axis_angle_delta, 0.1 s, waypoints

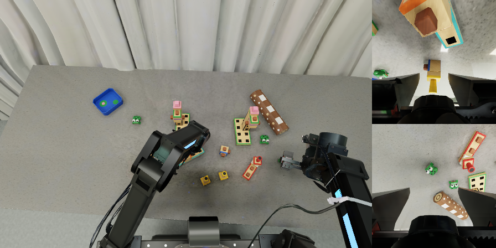R 246 -334 193, 28 -8 -96, 32 95 1, 79. L 334 139 63, 5 67 -74, -100 2 -4, 52. Camera 55 30 936, 43 1 -90, -1 -100 -2

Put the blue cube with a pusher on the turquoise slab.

right position: -0.1 0.0 0.0; rotation: 0.76 0.60 -0.27 0.2; gripper: 7.9
left position: -0.1 1.4 -0.4; rotation: 0.93 0.24 -0.27 9.5; gripper: 5.4
